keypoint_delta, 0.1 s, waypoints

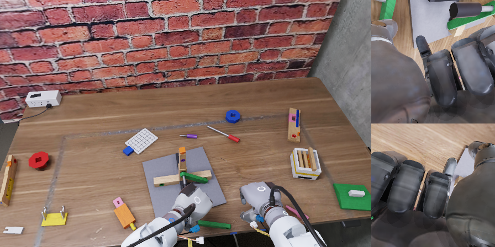R 178 764 310, 2 100 6, -19 7 -98, 23, tips -56 -149 229, -53 -178 229, -26 -147 132, -5 -150 127, 11 -158 120. L 37 786 299, -16 95 26, 44 -17 88, 30, tips -73 148 216, -72 187 217, -34 149 119, -14 153 120, 4 157 115. Camera 873, 0 76 65, 100 0 0

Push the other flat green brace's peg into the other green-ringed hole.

R500500501500499504499500495t500499500i500501500r500500500 L514516506510513476523506461t500500500i501499500m500500500l500500500
